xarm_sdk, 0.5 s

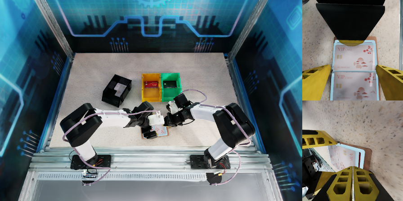R 202 -78 22, -6 64 -77, 14 -76 -64, 0. L 189 -22 23, 8 -56 -82, -99 -15 1, 91. Camera -172 2 942, 50 0 -87, 0 -100 1
right.set_servo_cartesian([201.7, -77.6, 22.2, -140.4, -2.1, 8.4])
right.set_gripper_position(0)
left.set_servo_cartesian([189.4, -21.8, 23.0, 179.5, -34.5, -81.0])
left.set_gripper_position(832)

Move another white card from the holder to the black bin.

right.set_servo_cartesian([191.3, -86.6, 8.4, -143.4, 0.4, 8.4])
left.set_servo_cartesian([187.3, -22.3, 33.3, 180.9, -35.4, -81.8])
left.set_gripper_position(829)
